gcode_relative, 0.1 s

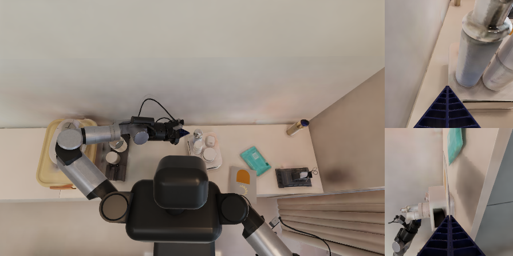R 28 -340 69, 95 20 -22, -22 -5 -97, 3. L 360 -38 144, 18 -83 -53, -98 -21 0, 0. Camera 3 -49 1171, 35 -1 -94, 1 -100 1

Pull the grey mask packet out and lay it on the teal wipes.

T1 G91 G1 X3.1 Y-5.2 Z-0.3 A-0.1 B0.2 C-0.8 S0.0
